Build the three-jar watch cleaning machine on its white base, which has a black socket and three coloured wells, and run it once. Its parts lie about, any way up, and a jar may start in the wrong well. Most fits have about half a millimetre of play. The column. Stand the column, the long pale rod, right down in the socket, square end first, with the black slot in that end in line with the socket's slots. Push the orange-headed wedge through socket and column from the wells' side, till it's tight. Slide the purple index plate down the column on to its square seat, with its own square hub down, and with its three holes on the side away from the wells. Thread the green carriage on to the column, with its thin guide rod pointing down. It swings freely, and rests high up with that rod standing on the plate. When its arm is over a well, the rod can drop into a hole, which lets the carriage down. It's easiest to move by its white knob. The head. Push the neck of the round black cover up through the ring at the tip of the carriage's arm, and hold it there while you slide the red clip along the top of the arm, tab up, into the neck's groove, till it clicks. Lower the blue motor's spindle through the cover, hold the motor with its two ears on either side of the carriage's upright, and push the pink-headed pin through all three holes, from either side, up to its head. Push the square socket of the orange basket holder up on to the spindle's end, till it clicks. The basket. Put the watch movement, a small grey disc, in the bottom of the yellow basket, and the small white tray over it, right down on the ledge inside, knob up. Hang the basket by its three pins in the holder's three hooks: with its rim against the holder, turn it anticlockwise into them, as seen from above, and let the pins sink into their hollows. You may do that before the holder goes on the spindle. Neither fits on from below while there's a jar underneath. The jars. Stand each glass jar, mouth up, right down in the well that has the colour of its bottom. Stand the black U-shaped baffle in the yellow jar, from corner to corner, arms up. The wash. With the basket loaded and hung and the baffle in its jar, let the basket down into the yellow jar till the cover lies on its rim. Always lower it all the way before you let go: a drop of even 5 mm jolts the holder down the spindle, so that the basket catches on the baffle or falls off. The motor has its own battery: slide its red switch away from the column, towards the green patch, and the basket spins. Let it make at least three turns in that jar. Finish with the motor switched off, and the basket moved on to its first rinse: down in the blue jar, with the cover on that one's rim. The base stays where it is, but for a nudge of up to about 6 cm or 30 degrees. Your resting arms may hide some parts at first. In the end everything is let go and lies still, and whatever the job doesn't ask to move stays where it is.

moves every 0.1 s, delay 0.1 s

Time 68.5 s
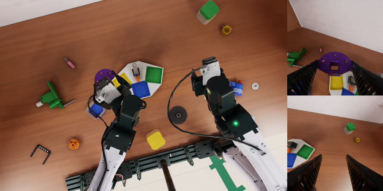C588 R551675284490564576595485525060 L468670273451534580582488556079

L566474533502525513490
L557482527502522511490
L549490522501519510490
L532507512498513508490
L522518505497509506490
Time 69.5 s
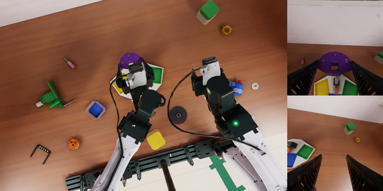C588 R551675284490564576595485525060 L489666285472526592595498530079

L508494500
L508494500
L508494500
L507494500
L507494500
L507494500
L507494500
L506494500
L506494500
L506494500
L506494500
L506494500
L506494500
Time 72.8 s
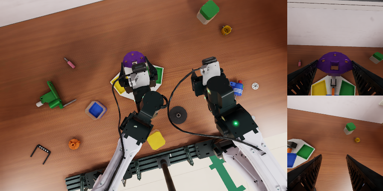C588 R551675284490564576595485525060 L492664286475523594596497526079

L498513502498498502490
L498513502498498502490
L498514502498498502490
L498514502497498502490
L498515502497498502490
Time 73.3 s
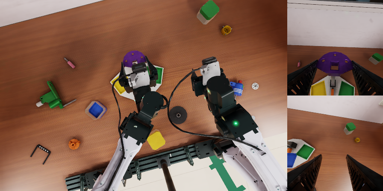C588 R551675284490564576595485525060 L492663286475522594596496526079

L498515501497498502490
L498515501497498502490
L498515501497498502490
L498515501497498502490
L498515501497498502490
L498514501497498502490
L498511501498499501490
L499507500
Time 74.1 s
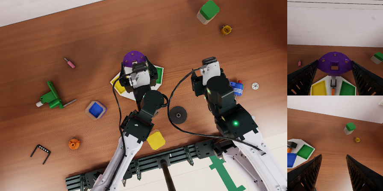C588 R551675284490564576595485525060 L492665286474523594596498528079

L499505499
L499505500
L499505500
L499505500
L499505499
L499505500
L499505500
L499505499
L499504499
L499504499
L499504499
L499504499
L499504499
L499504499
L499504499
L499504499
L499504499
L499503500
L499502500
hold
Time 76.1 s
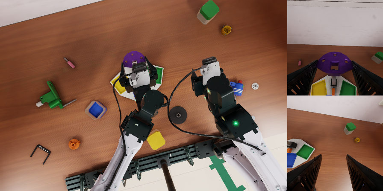C588 R551675284490564576595485525060 L492666286473524593596498528079

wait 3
L496503501500498500490
L492505502
L492507502
L495507501
L495507501
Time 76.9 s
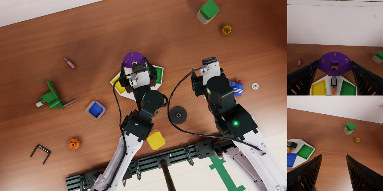C588 R551675284490564576595485525060 L491668286473524593596498528079

L496507501
L497510501
L498512501
L498510501
L498506501
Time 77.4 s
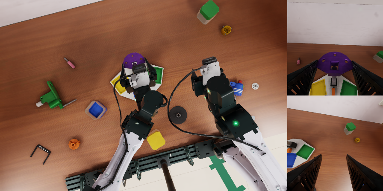C588 R551675284490564576595485525060 L491671286473524593596498529079

L498502501
L498499501
L498499501
L498500501
L498499501
hold
L498499501
L498499501
L498500501
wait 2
L499504500500500500507
L500509500
L501514500499500501508
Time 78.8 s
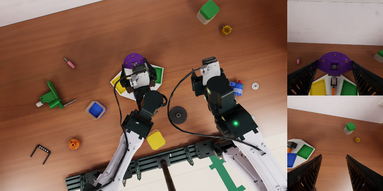C588 R551675284490564576595485525060 L491672286473523593596497529079

L501518500
L502520500
L502523500
L502527499
L503531499
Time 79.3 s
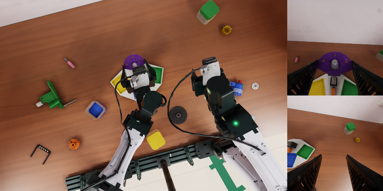C588 R551675284490564576595485525060 L491679287472523593596497530080

L503532499
L502530499
L502528499
L502528499
L502526499
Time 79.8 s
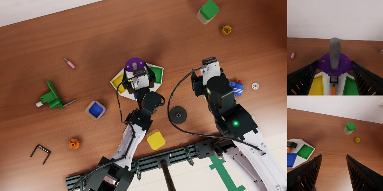C588 R551675284490564576595485525060 L491691286472523593595498530080

L502524499
L502518499
L502513499
L502510500
L502510500
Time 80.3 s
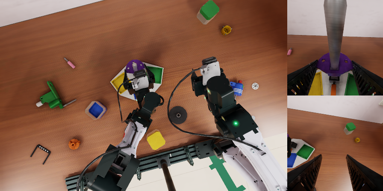C588 R551675284490564576595485525060 L491698286472524593595498530080

L503511499
L503511499
L502512499
L502515500
L503515499498502501500
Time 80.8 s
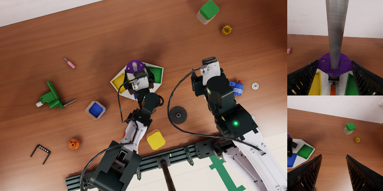C588 R551675284490564576595485525060 L491700287471522593595497530080

L503515499497503501500
L503515498496503501500
L503515498495503502500
L503515498495503502500
L503515498495503502500
L503515498495503502500
L503515498495503502500
L503514498495503502500
L503514498495503501500
L503513499496503501500
L503513499496503501500
L503513499496503501500
L503513498496503501500
L503513498496503501500
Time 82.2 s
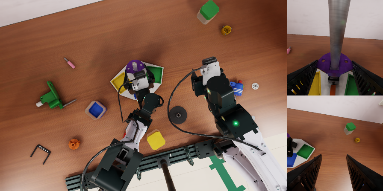C588 R551675284490564576595485525060 L491701287471521593595497531080

L503505499
L502496500
L502495500
L502495500
L502495500
L502495500
L502495500
L501495500
L501495500
L501495500
R507509514499496501506 L500505499499500500500
R513518527498492501506 L500514498498500501500
R518518544499487503512 L500516498
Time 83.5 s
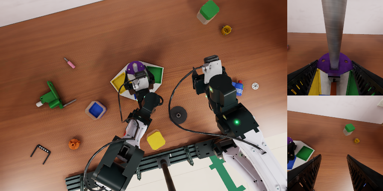C588 R553675287490562578596486524064 L491705286472525593596499529080

R515515552501481504510 L499516498
R513512555502478506514 L499508499499500501515
R510506557504475507510 L500500500499500500515
R509505558505474507513 L500492501501499500508
R509506557505474508510 L500484503504499498500
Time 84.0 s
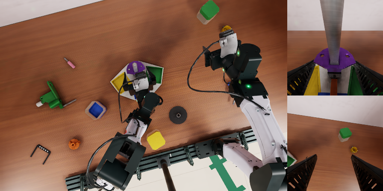C588 R566683311478561576593491535086 L491709286473527592596501528094

R509507556505475508505 L503480493505498498500
R510506556506475509500 L505478481505498498500
R511505555507476509500 L506474478506498498500
R511506553507477509500 L506469482507497497500
R504509541506481507500 L501471492507496497500
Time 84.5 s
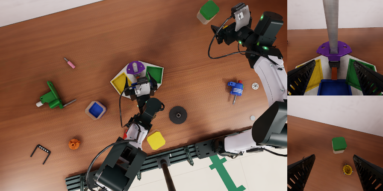C588 R576689335456556570584498554093 L493710280475529592597502525094

R496511530505485506500 L498475497507495497500
R488510517504489504500 L497478500507495498500
R485509511503492503500 L498479501506496498500
R487505506502495502500 L499479501506496498500
R491501505502496502500 L499479501506496498500
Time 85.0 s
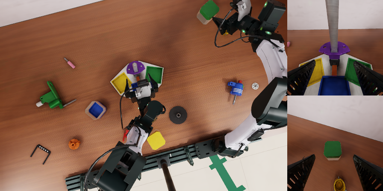C588 R578694345446552567578500563093 L494708278475528592597502526094

R491499504501496502500 L499479501506496498500
R491499503501496502500 L499479502506497498500
R491500503501496502500 L499479502506497498500
R491501502501496502500 L499479502506497498500
R491501502501496502500 L499479502506497498500
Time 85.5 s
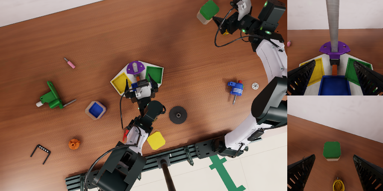C588 R578694346446551567578499563093 L493708278474529592596502526094

R491501502501496502500 L499479502506497498500
R491501502500496502500 L499479502506497498500
R491502502500496502500 L499481502506497498500
R492501502501496502500 L500487501504498498500
R492501502500497502500 L501493501
R492501501500497502500 L501495501
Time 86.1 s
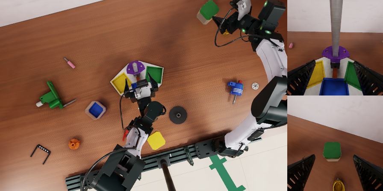C588 R578694346445551567577499564093 L493704278473525593596499529094

R493501502500497501500 L501495501
R493501502500497501500 L501495501
R493501502500497501500 L501496501
R492502501500497501500 L501496501
R493503501500497501500 L501496501
R493503500500497501500 L501496501
R493503500500497501500 L501496501
R493503500500497501500 L501496501
R493503500500497501500 L501497501
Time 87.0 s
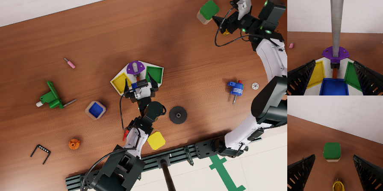C588 R578694346445550567577499564093 L493704278472525593596499529094

R493503500500497502500 L501498501
R493502501 L501499501
R495501501 L501499501
R497499501 L501499501
R498498502 L501498501
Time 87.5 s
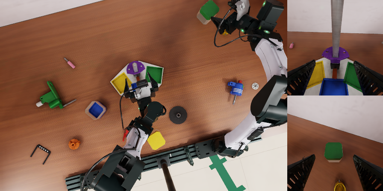C588 R576695346443550565576500565093 L493703278472525593596498529094

R498499502 L501499501
R498499502
R498499502
R498498502
R498498502
R499499501
R499499501
R499499501
R499499501
R499499501
hold
R493504506
R488510511501500499500
R486517512
R490522509
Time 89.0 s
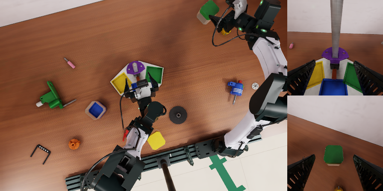C588 R573696348441548565574498567093 L493703278472524593596498529094

R496522509498503500500
R500520509498504499500
R499518509497504499500
R498518509497504499500
R498517509498503499500
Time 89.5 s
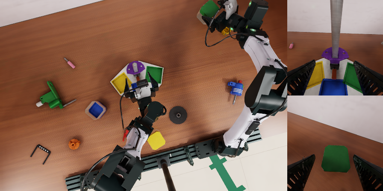C588 R569704351440548564573499568093 L493703278472524593596498529094

R499517508498503499500
R501512505498504499500
R503506503499504499500
R504502503499504499500
R505503501498504499500
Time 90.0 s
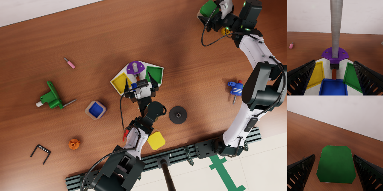C588 R567708353440548564573499568093 L493703278472524593596498529094

R505503501498503499500
R505503501498503499500
R505503501499503499500
R504503501498503499500
R505503500498503499500
R505503501498503499500
R505503501498503499500
R505503501498503499500
R504503500498503499500
R506505500498504499500
R507506501497505499500
R507506500497505499500
R506505500498504499500
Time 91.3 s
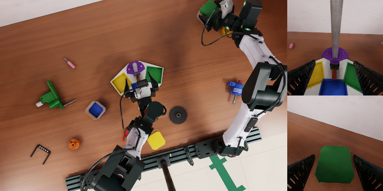C588 R568708354442549565574499567093 L493703278472524593596498529094

R503504499499502499500
R501502499499501499500
R502502499
R502502499
R502502499
R501502499
R501502499
R502502499
R501502499
R502502499
R502502499
R502502499
R502502499
R501502499
R502502499
R501501499
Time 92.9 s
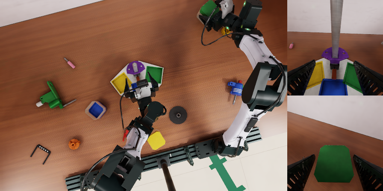C588 R568708354442549565575500566093 L493703278472524593596498529094

hold
R501495501502500500461 L510491492499503495500
R500489502504499500461 L521481485499506489500
R500489502504499500482 L530469486503510479500
R500490502503499500491 L534461491508512472500
R500490502503500500491 L528481498506514472500
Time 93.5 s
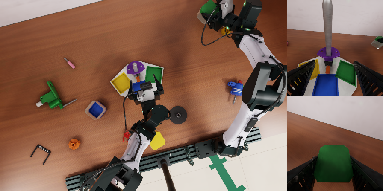C588 R568708354442549565575499566064 L500697275481526595596487523094

R500489502503500500491 L526499502504515474500
R500472503505500500490 L526503504504517475500
R500453504508499500490 L528505505503518477500
R496442500504500501490 L527502507504518478500
R492431497501501503490 L526495510505518477500
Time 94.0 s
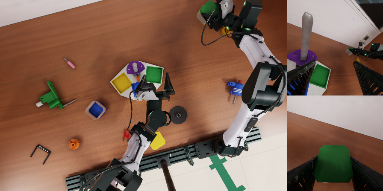C588 R568708353442551564575501566064 L513688278507513599586450500094

R486432493496503507490 L522495510504516480500
R482439490491506510490 L519496511504514484500
R478450484485507513490 L513500510501509490500
R478458482481508515490 L508505510498506495500
R479460482480509516490 L503504507498504498500
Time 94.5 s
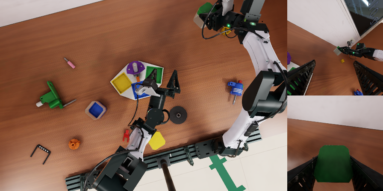C588 R562699346440559553577524560064 L521685282524501597571432483094

R479458483480509516490 L499506506
R479455483480509516490 L497508504
R477454483481509517490 L496508504
R476460482480509517490 L496508504
R475467481478509518490 L496508504
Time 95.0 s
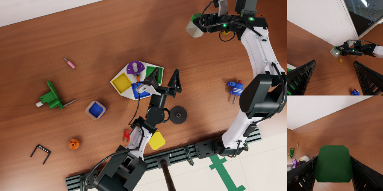C588 R555699337436568536577555533064 L522684283526500597569430482094

R475469480477509518490 L496507504
R475471480476510519490 L496507504
R475471480475510519490 L496507504
R475471479474510519490 L496507504
R474469476474509519490 L496507504
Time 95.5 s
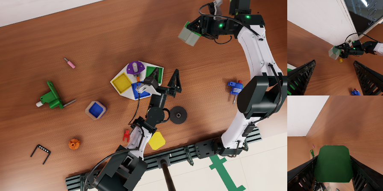C588 R547697328428567519568573497064 L522684283526501597569430482094

R474469471474509520490 L497506503
R474469472474509520490 L499504501
R475470469472509520490 L500502500
R475469469472509520490
R475468470473509520490
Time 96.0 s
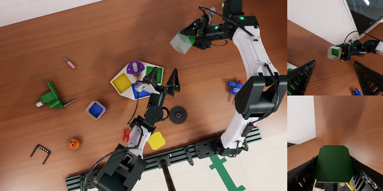C588 R540696319419558505552576460064 L522686283526502596570430482094

R475468470472509520490
R475468471471509520490
R477469471471509520490
R478469471472509519490
R482469475475507517490
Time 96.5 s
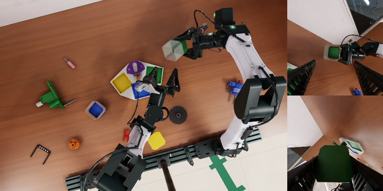C588 R532696309410543498532563429064 L521686283526502596570430482094

R485469478478506515490
R489471483484504513490
R492473483486503511490
R495480488489502507490
R498488491490501504490
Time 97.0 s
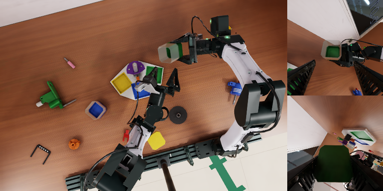C588 R527694305406533497519548414064 L521686284526502596570430483094

R499488493494500504490
R499487495498500504490
R498486497500499505490
R498486496501499504490
R498486496501499504490
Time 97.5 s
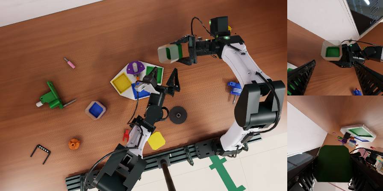C588 R527694303406533496518541411064 L521686284526502596570430483094

R498486497501499505490
R498486496501499505490
R498486496501499504490
R498486496501499504490
R499486497501499505490
R498486496501499505490
R498486496501499504490
R498486496501499504490
R498486497501499505490 L503504505500501499487
R498486496501499505490 L506508509500502497487
R498486496501499504490 L507508515500503497493
R498486496501499504490 L508503517500503496500
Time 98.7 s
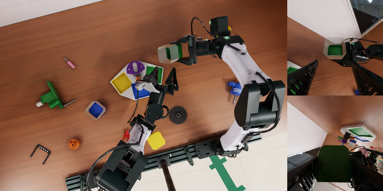C588 R527694303406533496518541411064 L522690285527505596570431484081

R498486497501499505490 L508495518501502496500
R498486497501499505490 L509494517501501497500
R498486496501499504490 L508494516
R498486496501499504490 L507494516
R499486497501499505490 L506495516
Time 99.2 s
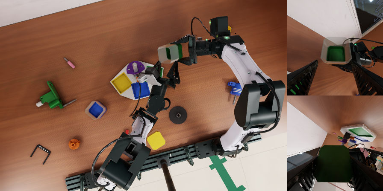C588 R527694303406533496518541411064 L524691292528505596568429483081

R498486496502499505490 L507494517
R498486496502499505490 L507494517
R499486496501499504490 L507494517
R499486495500499504490 L506494516
R498486496501499504490 L505495516
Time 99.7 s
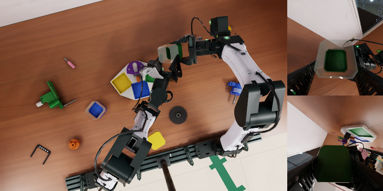C588 R527694303406533496518541411064 L526691298528505596568429483081

R498486497502499505490 L504495511
R498486497502499505490 L502495507
R498486496501499505490 L502494503
R498486496501499504490 L502495503
R499486496501499504490 L502495503
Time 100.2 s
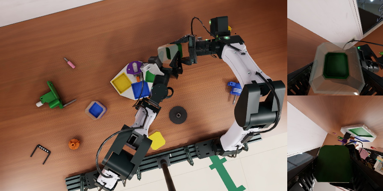C588 R527694304406533496518541411064 L527691301529505596568429483081

R499486496501499504490 L502494503
R498486496501499505490 L502494503
R498486497502499505490 L502494502
R498486496502499504490 L502494502
R498486496501499504490 L502494503
R499486496501499504490 L502495502
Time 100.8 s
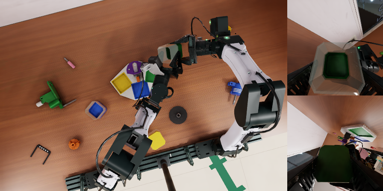C588 R527694304406533496518541411064 L527692301529505596568429483081

R499486496501499504490 L502494502
R498486496501499505490 L502495502
R498486496502499505490 L502494502
R498486496502499504490 L502494502
R498486496501499504490 L502494502
R499486495501499504490 L502495502
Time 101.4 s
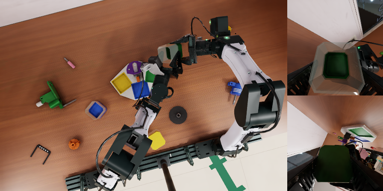C588 R527694304406533496518541411064 L527691301529505596568429483081

R498486495501499504490 L502495502
R498486496501499504490 L502495502
R499486496501499504490 L502495502
R499486496501499504490 L501496502
R498486496501499504490 L501496502
R498486496501499505490 L501496502
R498486496501499505490 L501496502
R499486496502499504490 L501496502
R499486496502499504490 L501496502
R498486496502499505490 L501497501
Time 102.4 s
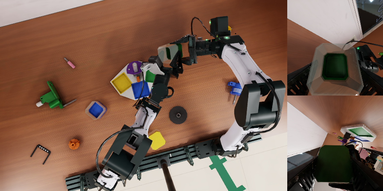C588 R527694303406533496518541410064 L527691301529504596568428483081

R498486496501499505490
R498486496501499504490
R499486495501499504490
R499487495501499504490
R499487495501499504490
R498486495501499504490 L501499500501499500473
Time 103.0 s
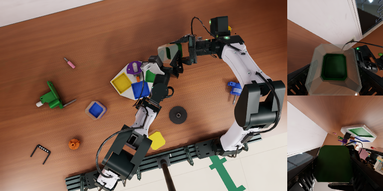C588 R527694304406533496518541411064 L527690301529504596567428483081

R499486495501499504490 L501499500501499500473
R499486495501499504490 L500499500501499500488
R499487495501499504490 L501499500501500500491
R498486495501499504490 L501499500501500500491
R499486495501499504490 L501499500501500500491
R499486495501499505490
R499486495501499505490
R498486495501499505490
R498486495501499505490
R499486495501499505490
